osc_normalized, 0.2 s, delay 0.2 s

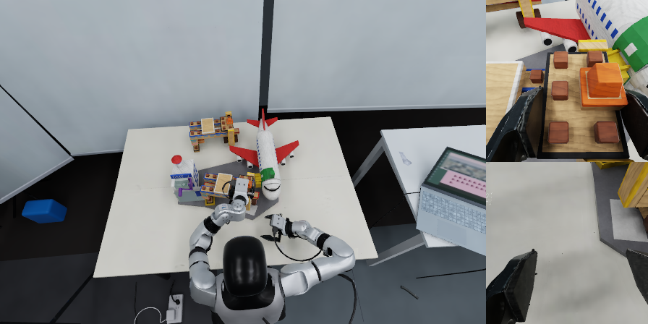R 241 -94 75, 28 82 -50, 95 -33 0, 78. L 394 -22 178, 84 -23 -49, -26 -96 -1, 63. Camera -83 6 1153, 52 -3 -85, -9 -100 -2

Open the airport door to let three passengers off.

[0.000, 0.000, 0.000, 0.000, 0.000, 0.000, -1.00, 0.000, 0.003, -0.011, -0.001, 0.001, -0.005, -0.27]
